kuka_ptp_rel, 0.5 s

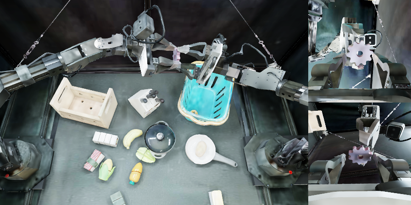R joints -50 -13 42 134 47 -45, 246 -91 336, 28 95 10, 5 -12 99, 61. L joints 33 10 -4 -68 27 72, 244 -79 346, 10 -96 -26, 99 11 -3, 52. Camera -160 -5 850, 44 -2 -90, -1 -100 1

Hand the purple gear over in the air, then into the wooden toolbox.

R: PTP_REL {A1 -6.96, A2 -0.54, A3 0.08, A4 -12.23, A5 6.33, A6 3.93}
R: GRIP(47.8)
L: PTP_REL {A1 0.02, A2 -5.31, A3 2.96, A4 17.66, A5 1.40, A6 -19.78}
L: GRIP(11.0)
